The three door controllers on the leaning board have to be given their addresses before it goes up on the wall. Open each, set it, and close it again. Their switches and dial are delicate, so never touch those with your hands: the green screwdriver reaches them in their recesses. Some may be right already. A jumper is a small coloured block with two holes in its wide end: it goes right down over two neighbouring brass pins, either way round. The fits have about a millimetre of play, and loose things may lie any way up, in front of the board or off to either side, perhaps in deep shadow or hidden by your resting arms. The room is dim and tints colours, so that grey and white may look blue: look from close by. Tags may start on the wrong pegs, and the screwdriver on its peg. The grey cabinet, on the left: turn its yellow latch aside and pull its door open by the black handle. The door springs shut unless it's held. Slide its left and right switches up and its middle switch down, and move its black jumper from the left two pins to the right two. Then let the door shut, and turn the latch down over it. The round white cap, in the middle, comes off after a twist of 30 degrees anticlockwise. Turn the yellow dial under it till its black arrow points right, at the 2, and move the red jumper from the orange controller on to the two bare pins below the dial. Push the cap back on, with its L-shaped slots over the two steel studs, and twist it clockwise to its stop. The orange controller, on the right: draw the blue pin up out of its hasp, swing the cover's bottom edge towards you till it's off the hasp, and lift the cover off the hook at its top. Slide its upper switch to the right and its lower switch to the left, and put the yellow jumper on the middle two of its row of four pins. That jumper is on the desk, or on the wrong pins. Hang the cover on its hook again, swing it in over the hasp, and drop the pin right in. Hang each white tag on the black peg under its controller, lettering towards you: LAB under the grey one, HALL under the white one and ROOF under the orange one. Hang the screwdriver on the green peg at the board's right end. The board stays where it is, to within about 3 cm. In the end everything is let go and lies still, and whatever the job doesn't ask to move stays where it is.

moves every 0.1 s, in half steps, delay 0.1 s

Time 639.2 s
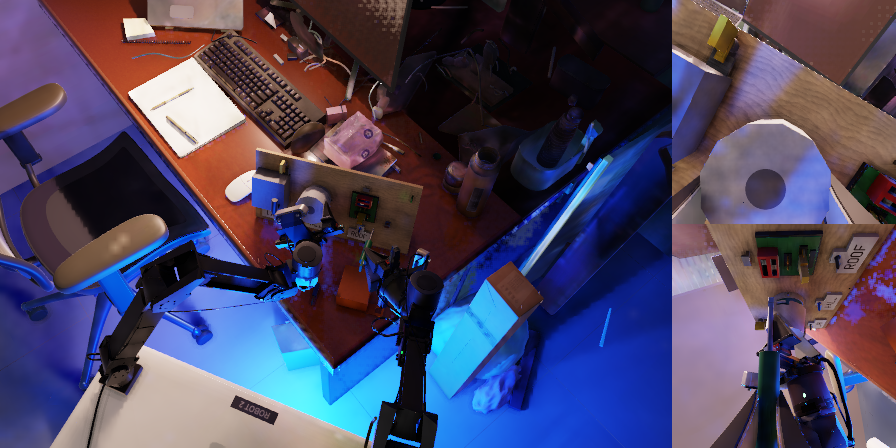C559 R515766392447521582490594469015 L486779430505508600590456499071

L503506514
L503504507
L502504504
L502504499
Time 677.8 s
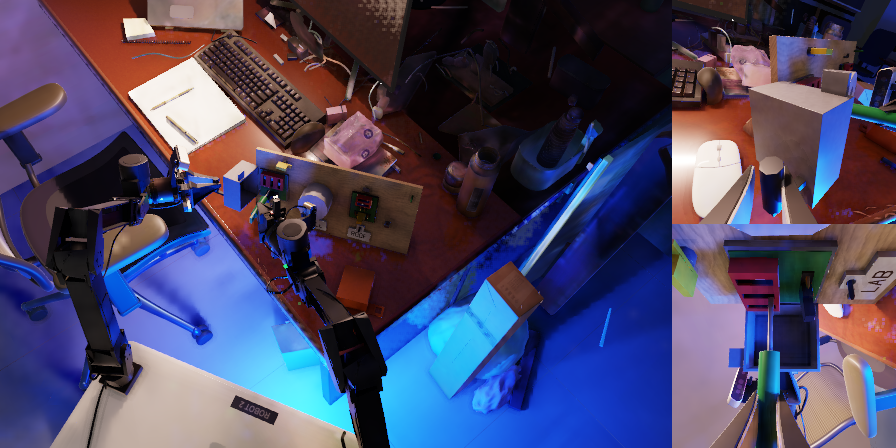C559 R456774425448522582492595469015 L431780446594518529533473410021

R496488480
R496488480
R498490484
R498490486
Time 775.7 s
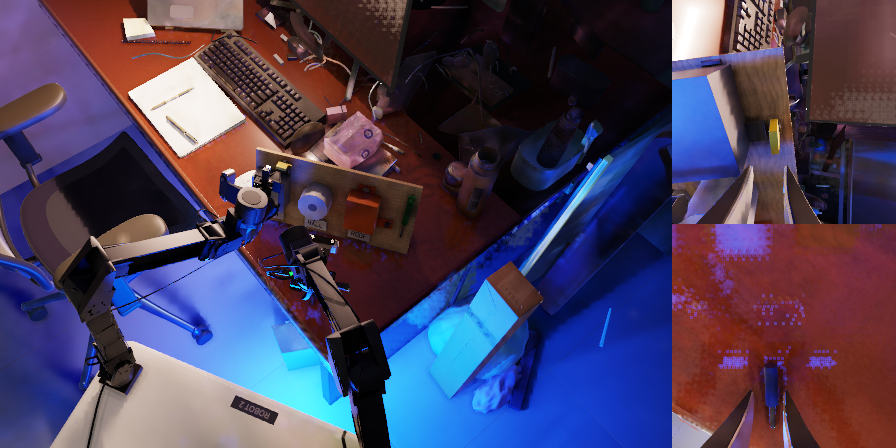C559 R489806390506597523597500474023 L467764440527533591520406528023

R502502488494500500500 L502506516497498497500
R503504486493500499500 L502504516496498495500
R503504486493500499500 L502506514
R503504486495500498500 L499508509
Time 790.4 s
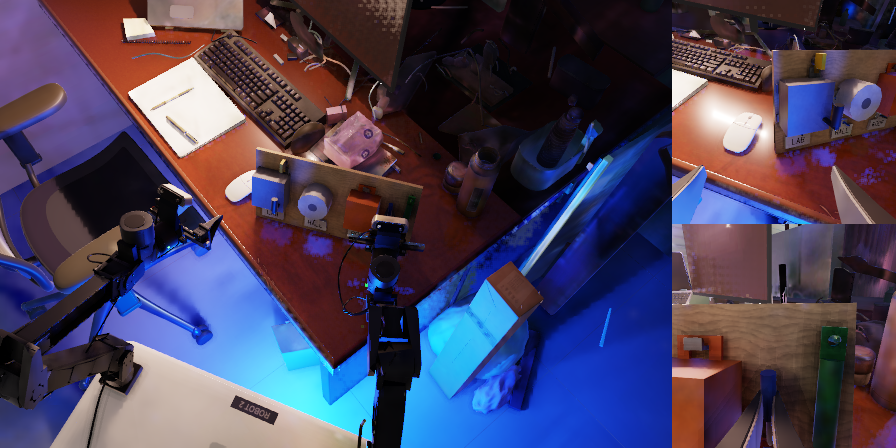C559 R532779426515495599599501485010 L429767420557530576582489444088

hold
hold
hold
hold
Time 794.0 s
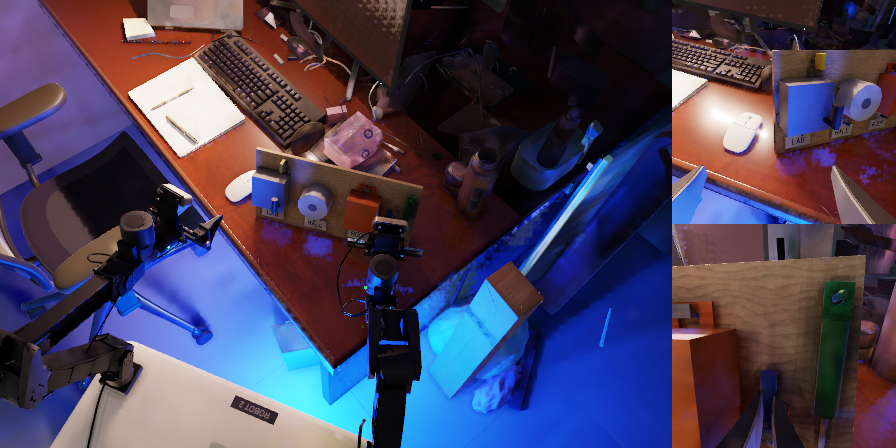C559 R531785425515508598599504484010 L429767420557530576582489444088

R499510498498500501514
R499510498498500501512
R499510498498500501509
R499506498
R499506498
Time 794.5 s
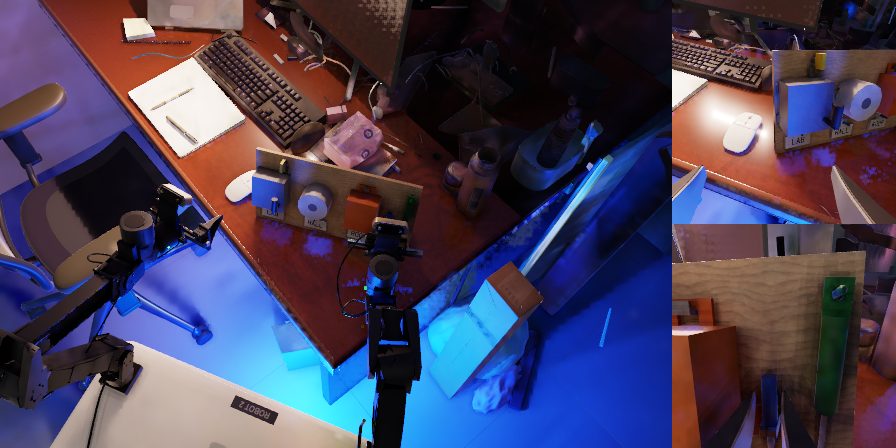C559 R531786425515509598599504484020 L429767420557530576582489444088

R500504500
hold
hold
hold
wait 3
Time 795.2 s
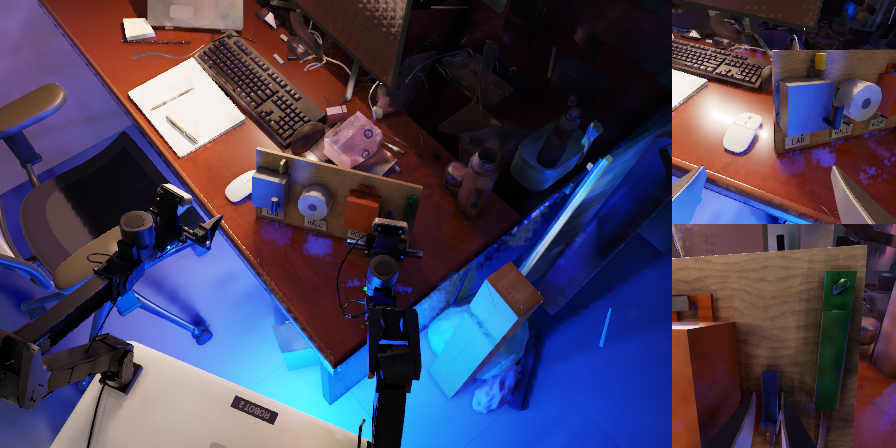C559 R531787425515509598599504484020 L429767420557530576582489444088

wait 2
R495490472497498499500
R488478444
R484466433498498501500
R490464433492498501500
R500468431486498502500
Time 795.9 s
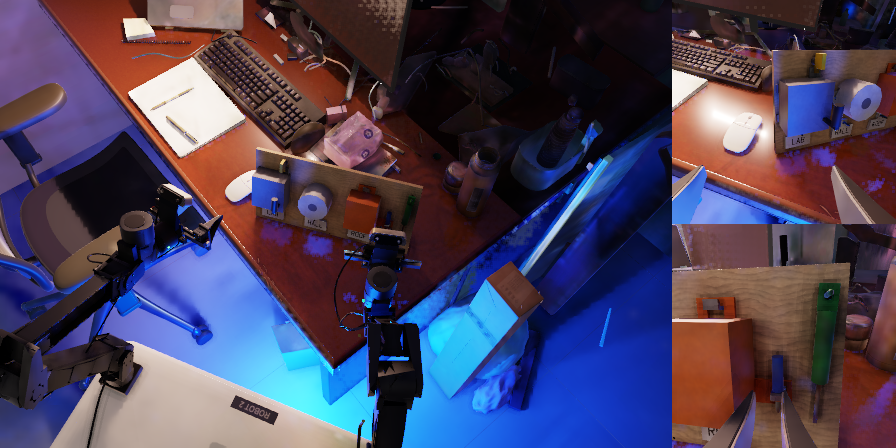C559 R529781413513512598599504486020 L429767420557530576582489444088

R503472432484498502500
R502476430482498503540
R502478430479496502540
R501480435479496502540
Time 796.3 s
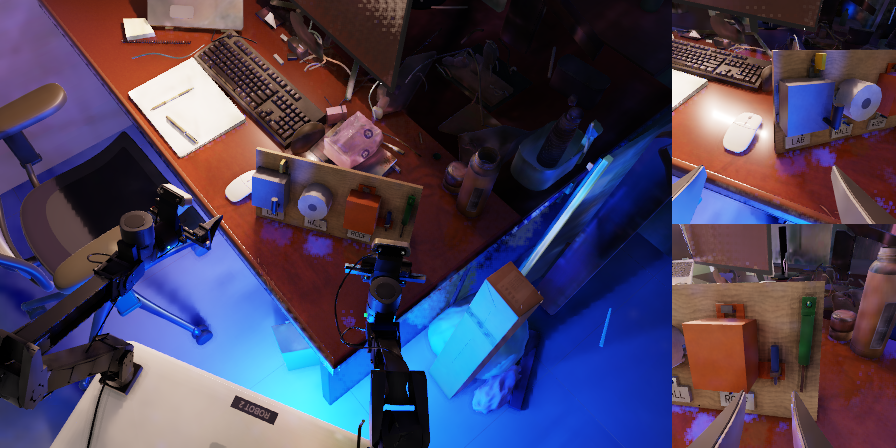C559 R529774400513520597599504486053 L429767420557530576582489444088

R500494457484496502534
R500500463486498502522
R500498463488498503509
R501492465490498502500
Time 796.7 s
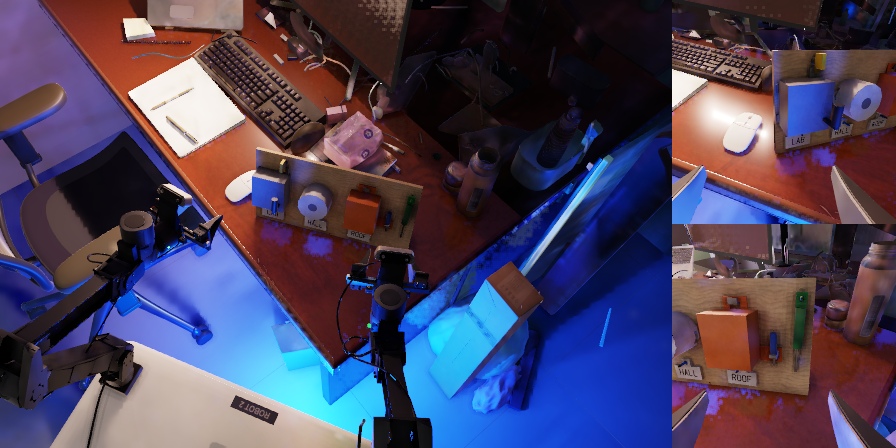C559 R530771392511527596599504487087 L429767420557530576582489444088

R499496472490498502500
R499500477490498502500
R501498480492498501500
R500494483
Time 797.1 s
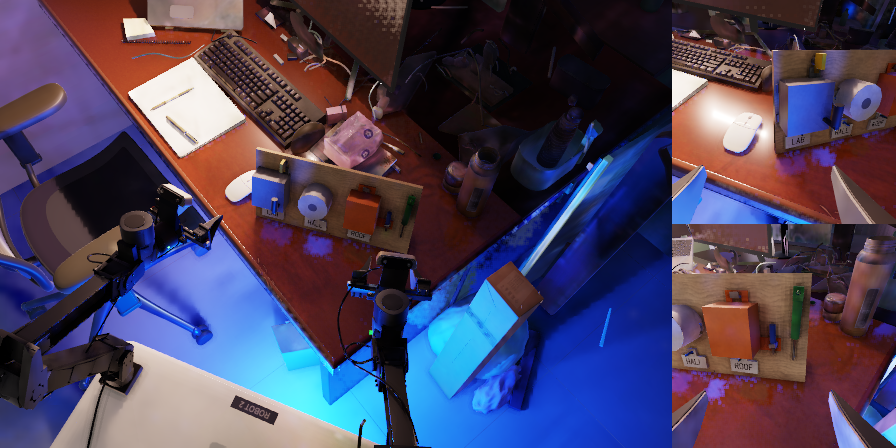C559 R530770388511532594599504487087 L429767420557530576582489444088

R498492486
R498494486496498502500
R500496485
R500498489
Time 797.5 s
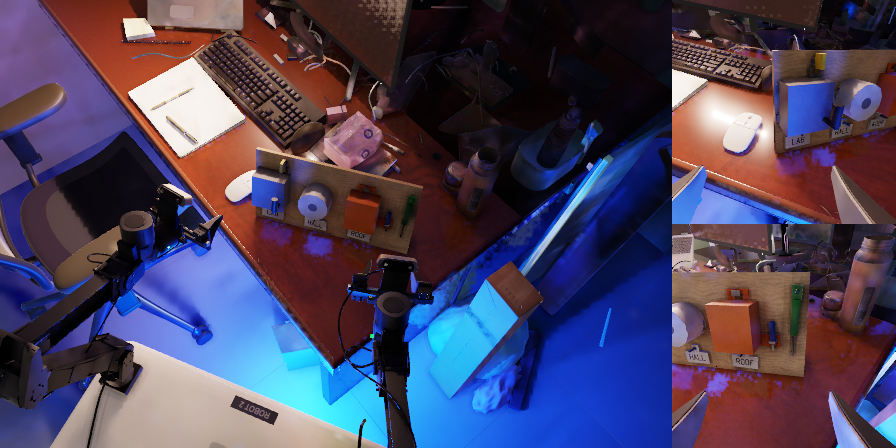C559 R530768385510533594599504488087 L429767420557530576582489444088

R498498496
hold
hold
hold
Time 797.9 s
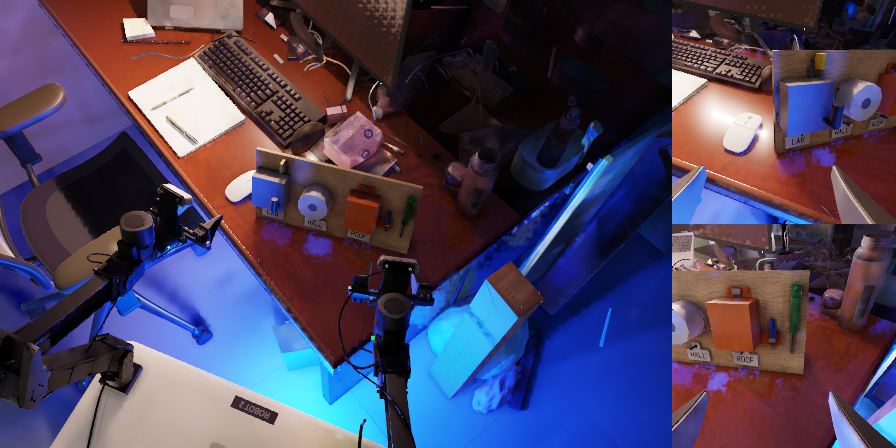C559 R530768385510534594599505488087 L429767420557530576582489444088

hold
hold
hold
hold
hold
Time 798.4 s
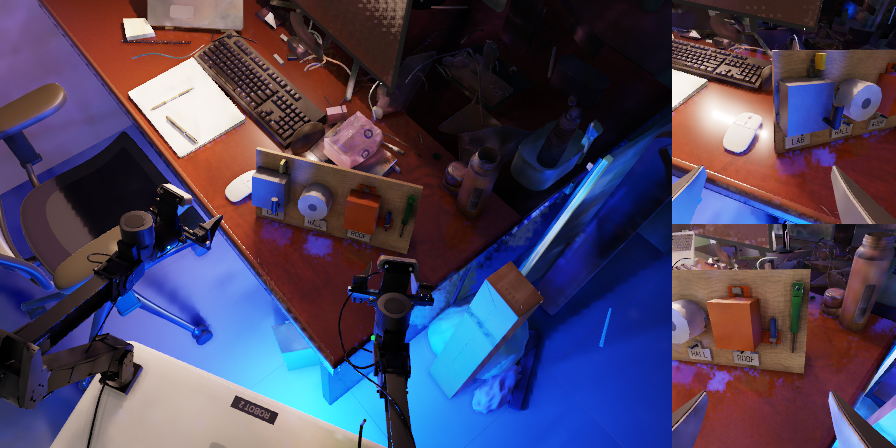C559 R529768385510534594599505488087 L429767420557530576582489444088

hold
hold
hold
hold
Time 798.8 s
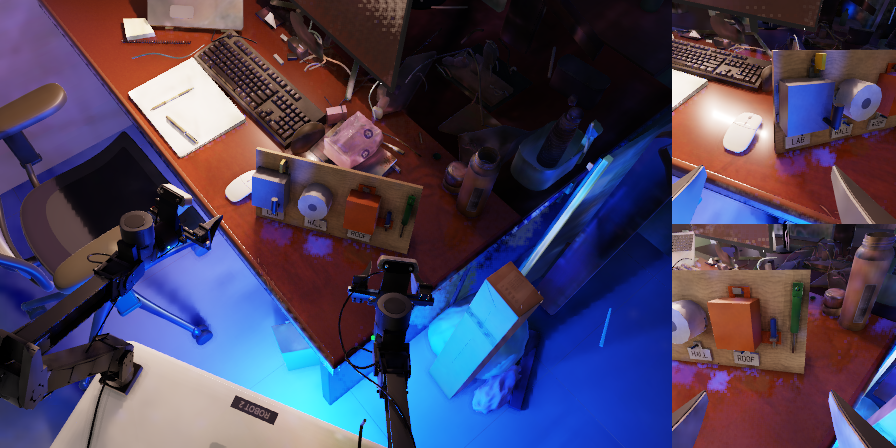C559 R529768385510534594599505488087 L429767420557530576582489444088

hold
hold
hold
hold
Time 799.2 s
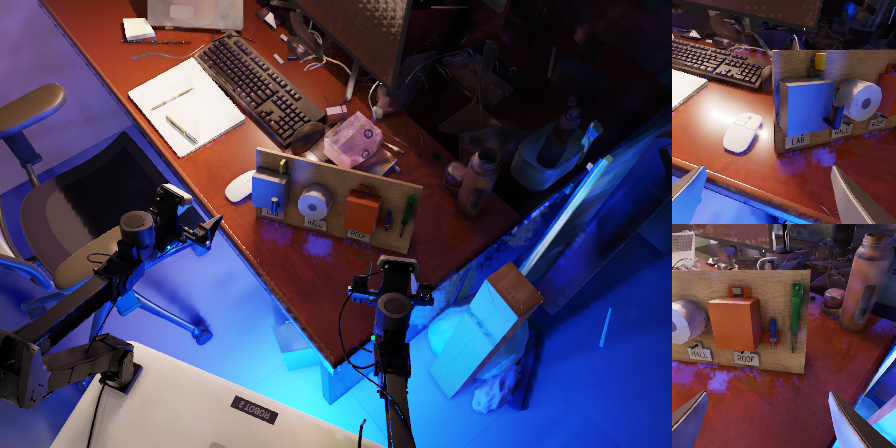C559 R530768385510534594599505488087 L429767420557530576582489444088

done
